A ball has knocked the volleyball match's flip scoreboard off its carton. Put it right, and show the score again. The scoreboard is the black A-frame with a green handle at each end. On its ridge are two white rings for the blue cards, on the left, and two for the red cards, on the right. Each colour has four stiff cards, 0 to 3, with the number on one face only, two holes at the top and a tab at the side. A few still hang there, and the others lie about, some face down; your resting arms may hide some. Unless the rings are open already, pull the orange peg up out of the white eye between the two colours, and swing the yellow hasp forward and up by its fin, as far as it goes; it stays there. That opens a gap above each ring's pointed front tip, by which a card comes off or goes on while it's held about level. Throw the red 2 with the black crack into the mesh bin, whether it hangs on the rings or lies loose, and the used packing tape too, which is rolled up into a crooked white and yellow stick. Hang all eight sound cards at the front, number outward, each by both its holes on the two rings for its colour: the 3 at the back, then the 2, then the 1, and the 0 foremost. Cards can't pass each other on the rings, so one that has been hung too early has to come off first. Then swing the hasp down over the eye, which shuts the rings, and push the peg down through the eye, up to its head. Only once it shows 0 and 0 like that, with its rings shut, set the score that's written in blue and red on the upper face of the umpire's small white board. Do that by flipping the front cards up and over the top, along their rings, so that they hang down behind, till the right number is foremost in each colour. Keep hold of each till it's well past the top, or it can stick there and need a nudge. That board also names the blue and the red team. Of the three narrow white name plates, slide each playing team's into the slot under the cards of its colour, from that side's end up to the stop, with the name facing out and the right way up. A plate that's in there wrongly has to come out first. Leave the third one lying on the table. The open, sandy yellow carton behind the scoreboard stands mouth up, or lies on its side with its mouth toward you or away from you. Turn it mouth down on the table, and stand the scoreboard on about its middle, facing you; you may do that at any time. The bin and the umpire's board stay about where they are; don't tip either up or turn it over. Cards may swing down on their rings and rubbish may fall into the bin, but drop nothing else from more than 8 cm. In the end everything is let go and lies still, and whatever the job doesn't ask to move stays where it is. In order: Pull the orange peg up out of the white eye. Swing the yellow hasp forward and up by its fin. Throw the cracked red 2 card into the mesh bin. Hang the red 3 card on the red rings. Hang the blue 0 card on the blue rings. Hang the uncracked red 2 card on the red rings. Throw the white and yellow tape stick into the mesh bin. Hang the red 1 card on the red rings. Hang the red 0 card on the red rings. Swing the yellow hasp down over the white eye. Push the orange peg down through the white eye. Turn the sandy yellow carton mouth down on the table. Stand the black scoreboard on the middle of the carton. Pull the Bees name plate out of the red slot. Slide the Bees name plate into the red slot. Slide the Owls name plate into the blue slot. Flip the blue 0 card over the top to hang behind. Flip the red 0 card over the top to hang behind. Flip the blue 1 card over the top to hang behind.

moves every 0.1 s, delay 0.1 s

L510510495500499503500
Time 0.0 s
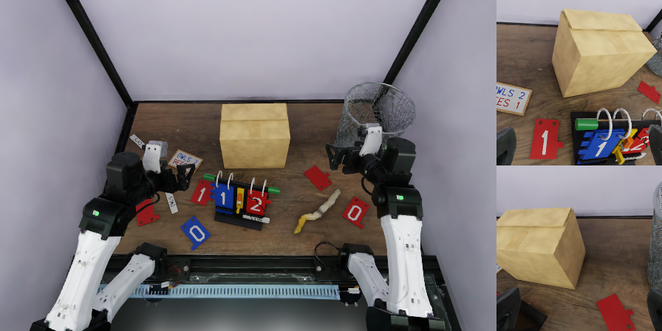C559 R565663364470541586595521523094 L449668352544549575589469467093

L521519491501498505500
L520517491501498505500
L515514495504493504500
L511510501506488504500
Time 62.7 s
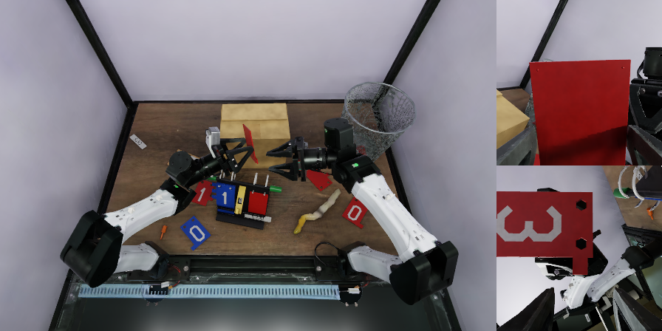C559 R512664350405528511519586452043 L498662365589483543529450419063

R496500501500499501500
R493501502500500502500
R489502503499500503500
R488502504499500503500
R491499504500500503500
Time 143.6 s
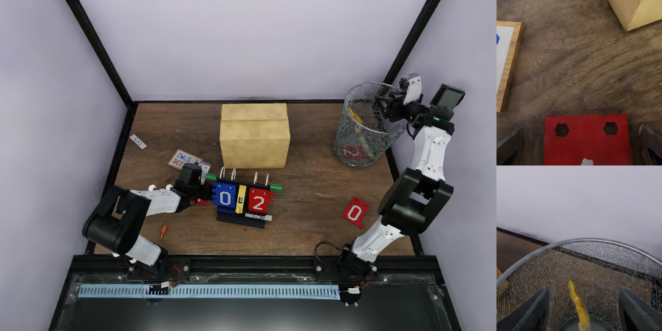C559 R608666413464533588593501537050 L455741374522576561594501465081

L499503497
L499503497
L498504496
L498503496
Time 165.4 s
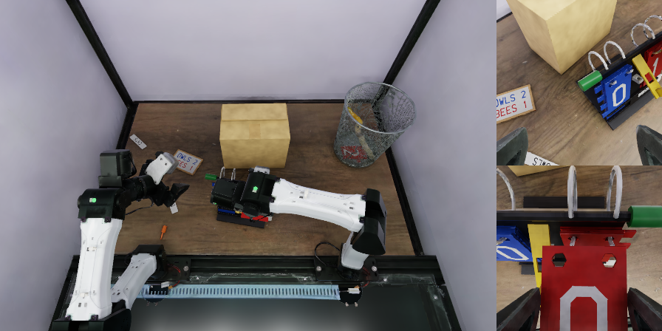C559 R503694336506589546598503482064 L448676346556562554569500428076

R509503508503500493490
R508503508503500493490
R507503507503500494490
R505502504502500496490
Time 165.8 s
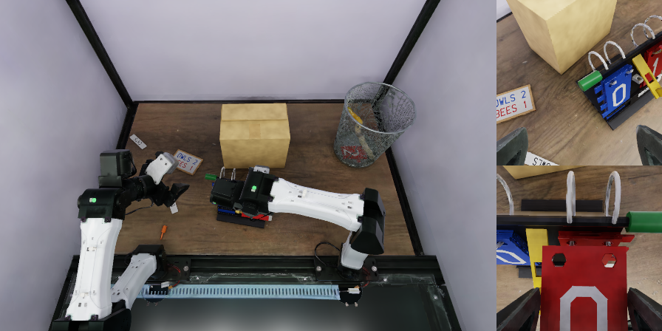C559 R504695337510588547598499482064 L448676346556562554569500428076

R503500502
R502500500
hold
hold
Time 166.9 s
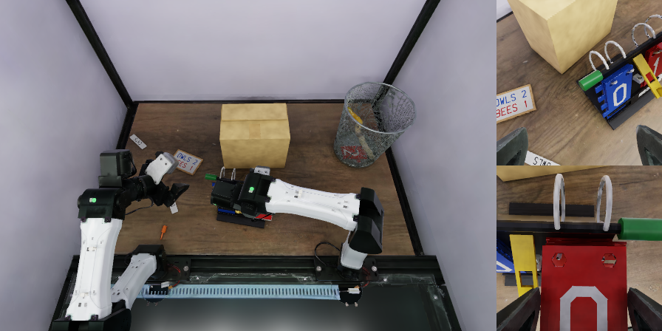C559 R506698338514586549598495482064 L448676346556562555569500428076

R499498501501501504490
R499497501501501504490
R500497501501501504490
R500497501501501504490
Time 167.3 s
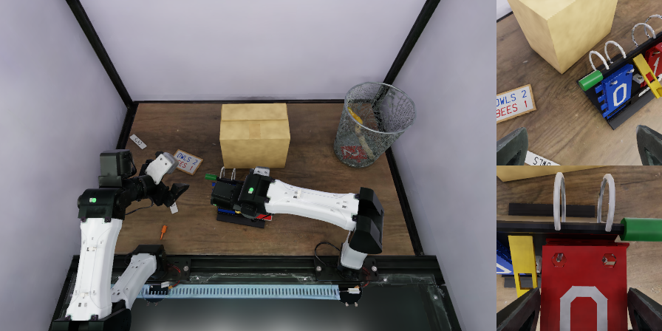C559 R506698338513586549598496481064 L448676346556562555569500428076

R500497500501501503490
R500497500
hold
hold
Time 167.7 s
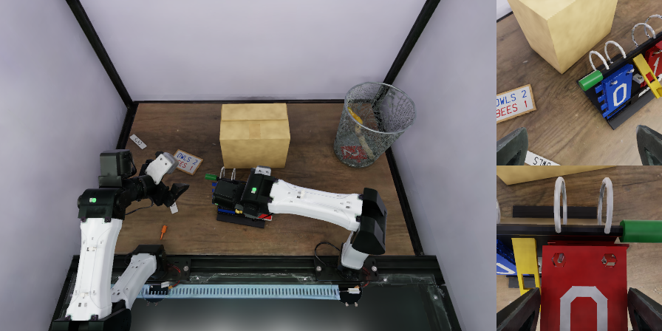C559 R506697339511586550598498481064 L448676346556562555569500428076

hold
R500501499
R500502499
R499504499
R499505499500501501490
R498507499
R498508500
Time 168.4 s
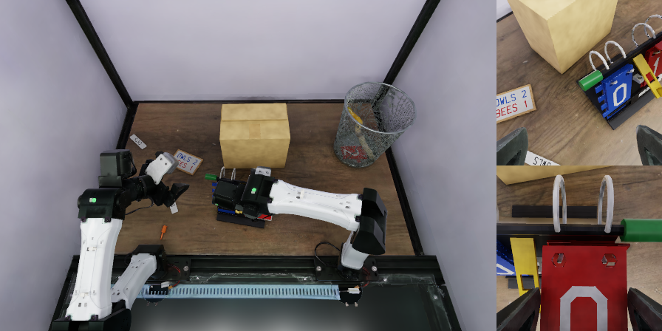C559 R506698338511586550598498481064 L448676346556562555569500428076

R498508500
R497508500
R498505500
R498502500
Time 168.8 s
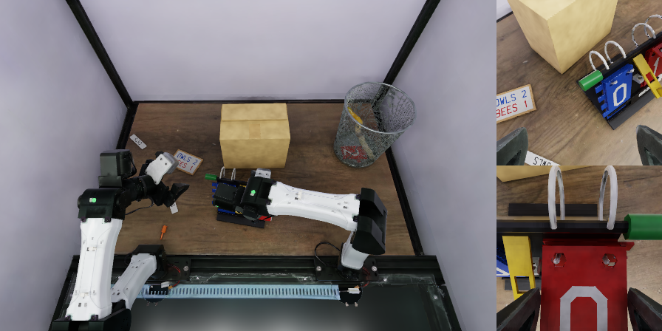C559 R506701339511586550598498480064 L448676346556562555569500428076

hold
hold
hold
hold
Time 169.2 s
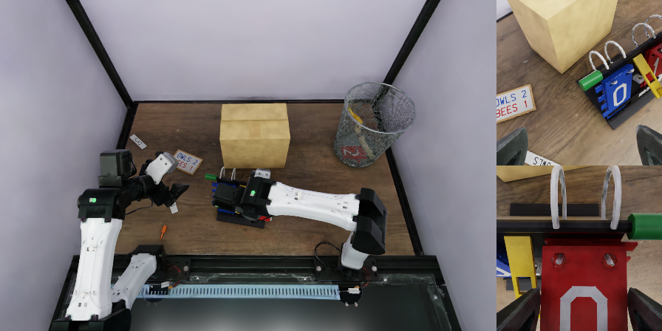C559 R505701339511586550598499480064 L448676346556562555569500428076

R500500499500500500515
R500500500500500500515
R500500500500500500514
hold
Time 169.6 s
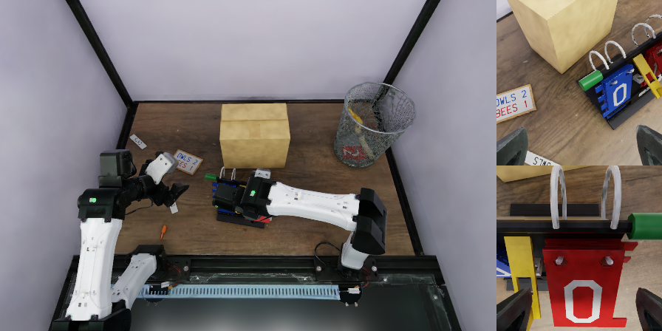C559 R505701339511586550598499480077 L448676346556562555569500428076

hold
hold
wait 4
R497496491499500500500 L496509498496497502500
R493491483 L492518495493495504500
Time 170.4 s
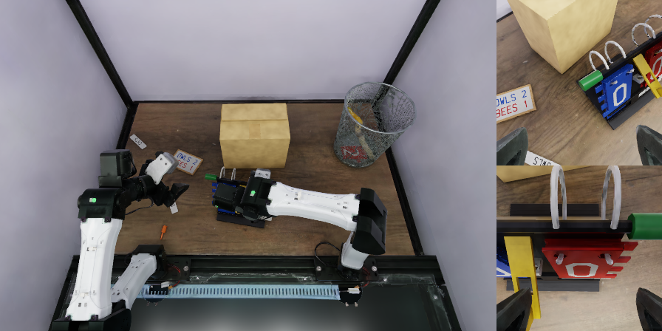C559 R505701339511586550598500480077 L448676346556562555570501428076

R481493477495500500476 L487530492487492507500
R467495475492499500476 L483541488482490508500
R471502481492500499485 L485540488483491507500
R470515484489500496478 L484546485480491508500
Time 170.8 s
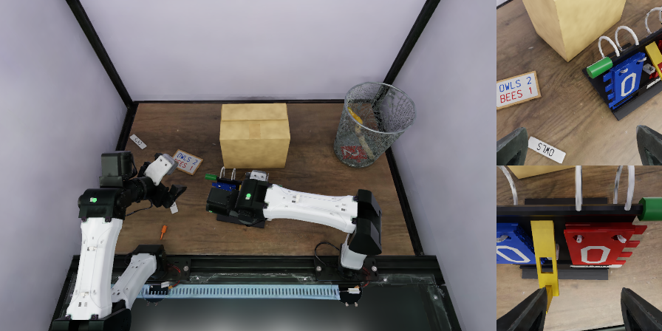C559 R497697334507587549598504480054 L444682345548570553575500433076

R469520484487500495479 L482548484479489509500
R472514487489499497487 L485541486482491507500
R482512488491499497500 L484544484481491508493
R496509488493499497500 L483546483480490509493
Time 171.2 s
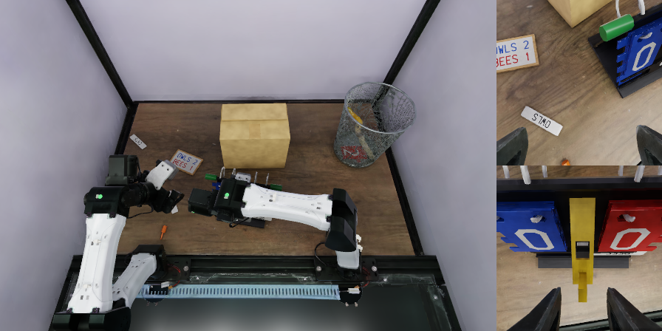C559 R490701333509590543598500479033 L440691343539579547579497439075

R498504490495499498500 L486540485483491508495
R497504491495499499500 L484543483481490509485
R497504492496499499500 L482544482480490509485
R497504493496499499500 L485538484483491508491
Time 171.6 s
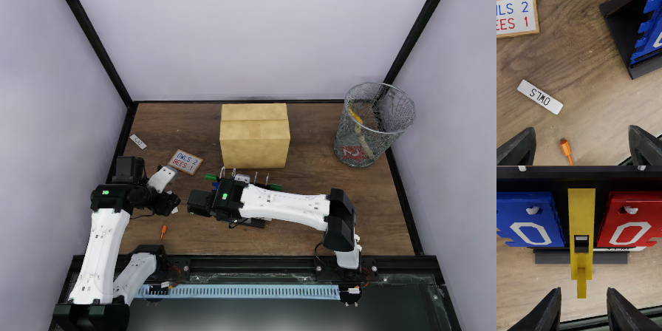C559 R490701332510591541598499480033 L436700341529588538584496446060

R497504496497499499500 L483541482481490508485
R498504498 L481542481481489510485
R500502499 L485536482483491508491
L483538482483490509493
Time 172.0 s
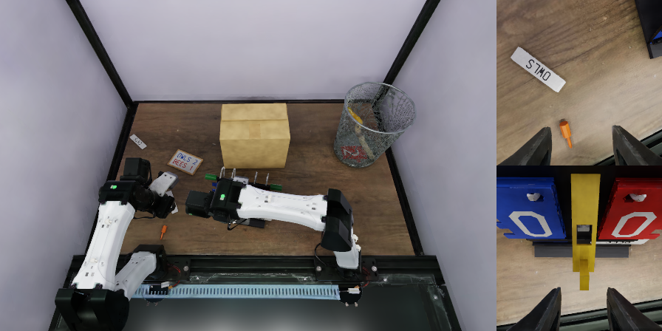C559 R489702330510592538598498480033 L431710338520595526588494454042

L482538483483490509493
L484535484485491508495
L485532485486492508500
L486528487489492508500
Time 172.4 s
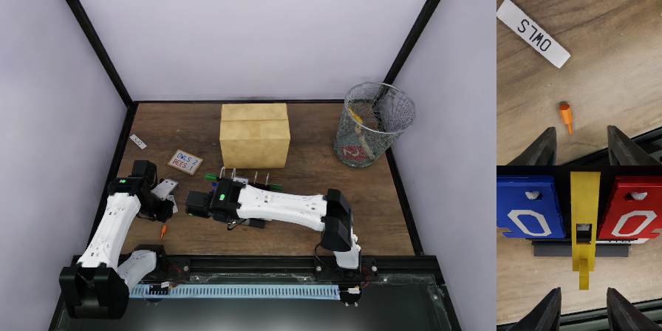C559 R489702330510592538598497480033 L428720335511599511592494461035

L486528487489492508500
L487526486489493507500
L489519488492494505500
L491516489493495505500
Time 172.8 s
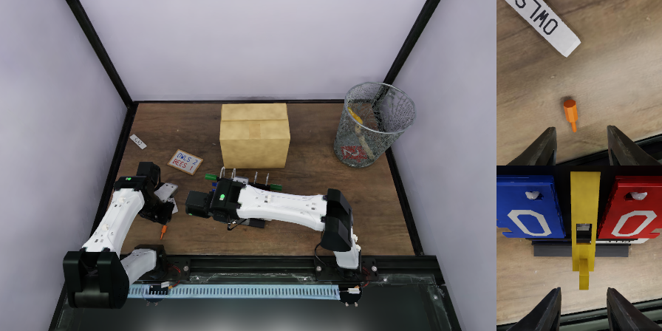C559 R489702330510592538598497480033 L425726333506600503594496466035

L491515488493495504500
L492516487492495504500
L492517486492495504500
L492516485492495504500
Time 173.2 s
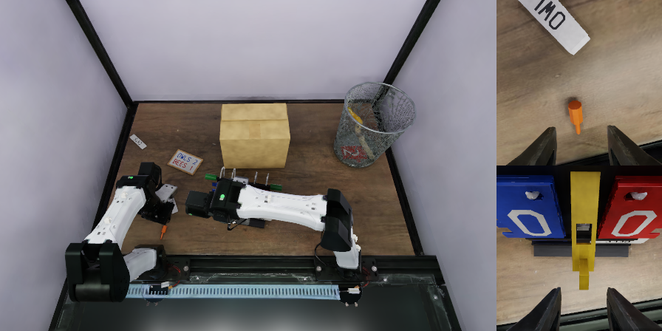C559 R489702330510592538598497480033 L424729333503600500595497468035

L491516485492495504500
L492513486493496504500
L494510487494497503500
L495508487495497503500
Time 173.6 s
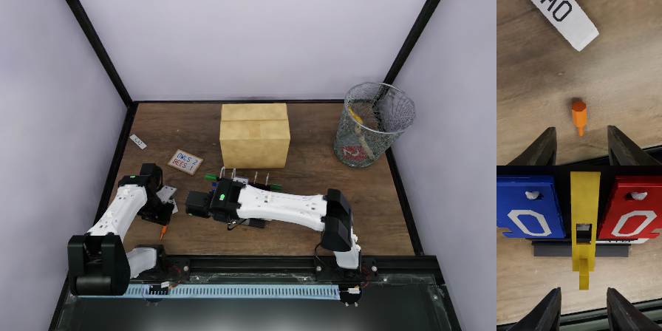C559 R489702330510592538598497480033 L422731333501600497596498471035

L496507487495498502500
L496507486495498502500
L496507486495498502500
L497506488495498502500
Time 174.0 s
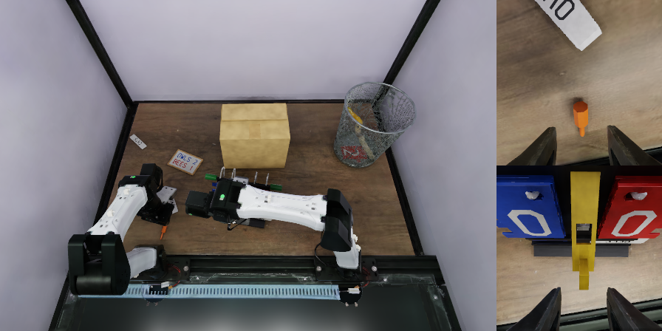C559 R489702330510592538598497480033 L422732332500600496596499471035

L498503492497498501500
L499501494
L499500495
L500500496
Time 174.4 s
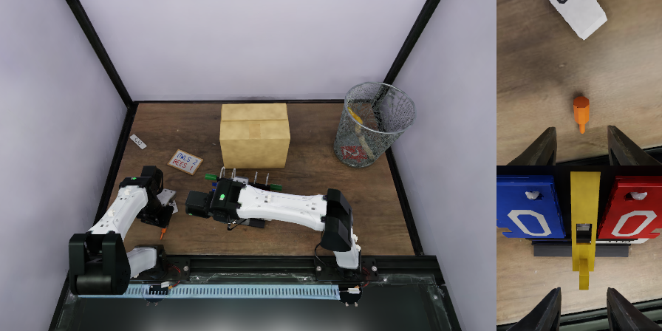C559 R489702330510592538598497480033 L421733330499600494596500473035

L500499498
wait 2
R500503502
R500507503501500501500
R500510504502500502500
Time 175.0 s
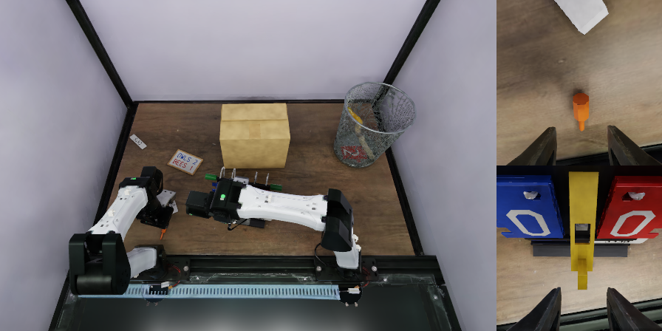C559 R490703330511592538598497480033 L421733329499600493596499473035

R499510504502499503500
R496507504502499503500
R495505505502499503500
R494505505
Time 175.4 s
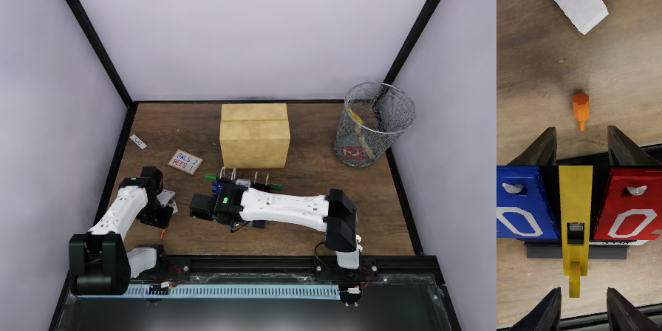C559 R491706330509592539598498481033 L421733329499600493596499473035

R496508506
R497506506
R498507506
R498506507
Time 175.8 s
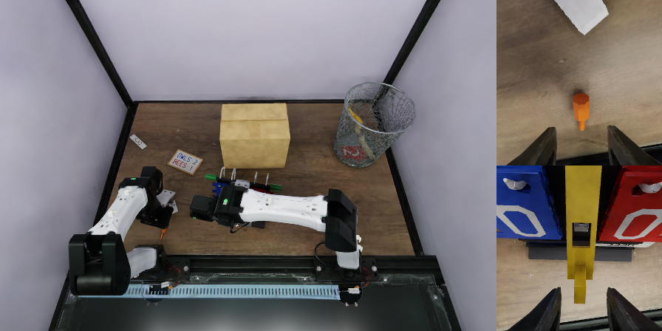C559 R490708331509591540598498482033 L421733330499600493596499473035

R499505507
R499502506
R499501505
R499500505
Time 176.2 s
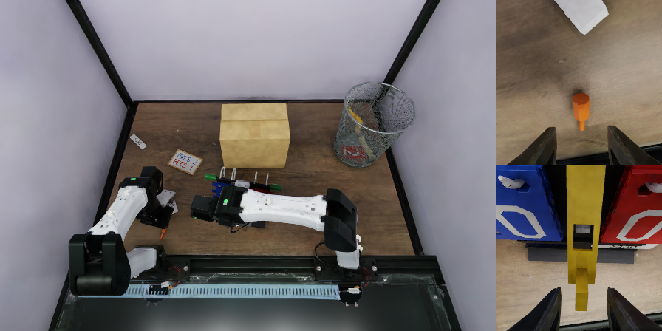C559 R490709331508591540598499483033 L421733330499600493596499473035

R499500505
R500500505
R500500504
R500500503
hold
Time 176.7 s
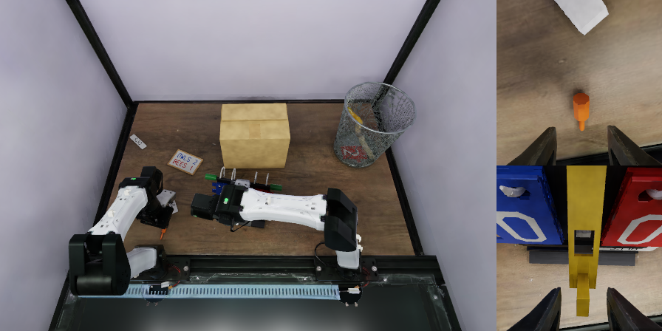C559 R490709332508591540598499482033 L421733330499600493596499473035

hold
hold
R500500500500500500468
R500500500500500500468
R500500500500500500484
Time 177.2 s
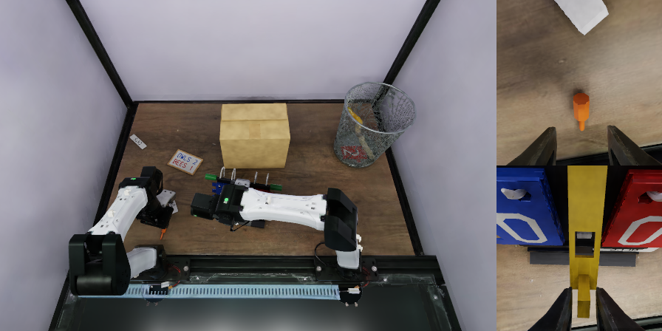C559 R490709332508591540598499482013 L421733330499600493596499473035

R500500500500500500493
R500500500500500500493
R500500500500500500493
R500504501504501499493
R500507502508501499493
R500512504514501498493
R500515506519502497493
